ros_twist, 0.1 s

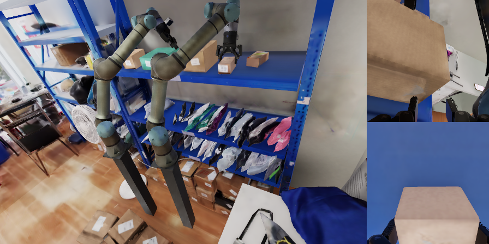R 395 -560 39, -34 6 -94, -17 -98 0, 88. L 444 -212 153, -48 -63 -61, -85 16 50, 37. Camera -687 -790 470, 70 40 -59, 36 -91 -19

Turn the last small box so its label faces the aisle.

right_twist: {linear: {x: -0.002, y: -0.001, z: 0.004}, angular: {x: 0.00, y: 0.00, z: 0.00}}
right_gripper: {position: 0.088}
left_twist: {linear: {x: 0.000, y: 0.000, z: 0.000}, angular: {x: 0.00, y: 0.00, z: 0.00}}
left_gripper: {position: 0.037}
